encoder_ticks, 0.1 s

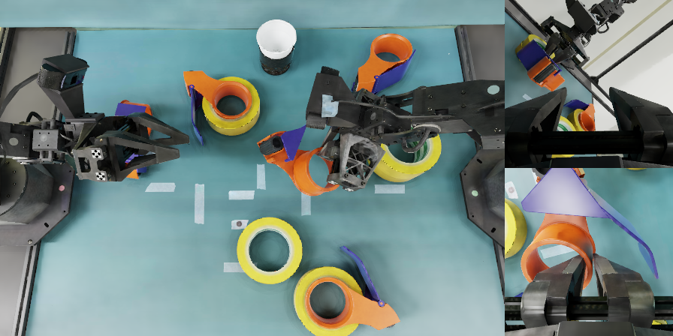R joints -10 -6 39 0 32 8, 58 -108 109, 7 42 -91, 96 -28 -5, 6. L joints 11 -22 71 17 -52 -61, 26 124 233, -1 -100 2, -64 2 77, 50. Camera -135 -4 679, 28 4 -96, 1 -100 -4
1933,1980,2489,2052,2413,2134,6,2174,1799,2853,2241,1462,1349,50

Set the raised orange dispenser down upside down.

1920,2029,2430,2055,2525,2060,0,2179,1770,2848,2263,1512,1322,50
